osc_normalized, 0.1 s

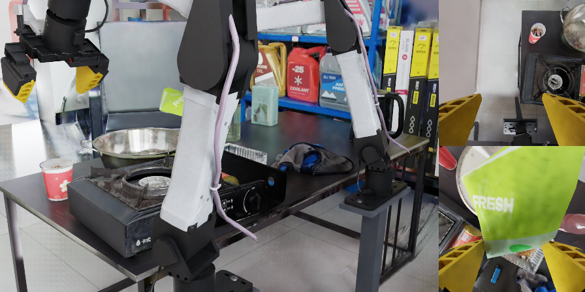R 426 -148 172, 37 21 -91, 47 -88 -1, 86. L 274 346 303, 48 1 -88, 1 -100 0, 94. Camera -439 720 436, 65 -70 -29, -73 -68 0

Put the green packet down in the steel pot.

[0.068, 0.064, -0.015, 0.005, -0.004, -0.007, 0.04, 0.000, 0.000, 0.000, 0.000, 0.000, 0.000, -1.00]
